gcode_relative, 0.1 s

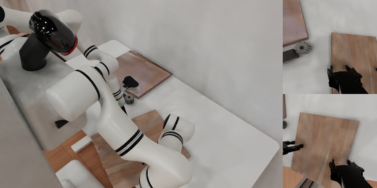R 173 -298 28, -8 21 -98, -8 -98 -20, 59. L 263 -74 27, 8 -22 -97, -30 -94 18, 59. Camera -174 -562 894, 52 47 -71, 68 -73 1

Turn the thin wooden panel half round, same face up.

T1 G91 G1 X-6.8 Y5.6 Z-0.1 A-0.1 B0.3 C-5.0 S59.4
T2 G91 G1 X8.2 Y-3.3 Z-0.3 A-0.4 B-1.4 C-3.9 S59.4
